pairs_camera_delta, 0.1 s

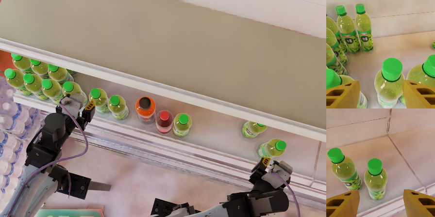R 351 182 1226, 54 -58 62, 80 57 -16, 50. L -264 -27 1306, 39 -71 58, 91 41 -10, 49. Camera 1495, 0 -22 -98

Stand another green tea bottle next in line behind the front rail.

R: position x=-7 y=+0 z=+12 rotation rx=-0.6 ry=-3.7 rz=-1.7 grip=+1 | L: position x=+13 y=+2 z=-5 rotation rx=-0.5 ry=+0.6 rz=+4.6 grip=+1
